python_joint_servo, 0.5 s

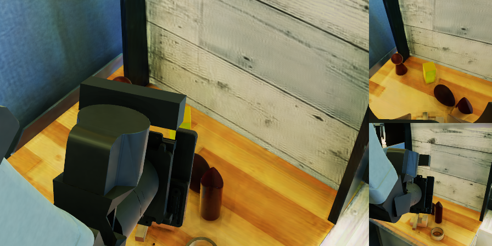R joints 17 87 14 44 -5 -3, 308 109 81, 81 34 -48, 39 -92 0, 57. Camera 28 -160 627, 51 41 -76, 62 -78 0
arm.servo_j([0.299, 1.510, 0.241, 0.768, -0.088, -0.049])
arm.gripper.move(0.057)

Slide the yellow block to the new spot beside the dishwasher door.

arm.servo_j([0.214, 1.468, 0.542, 0.350, -0.295, -0.188])
arm.gripper.move(0.056)
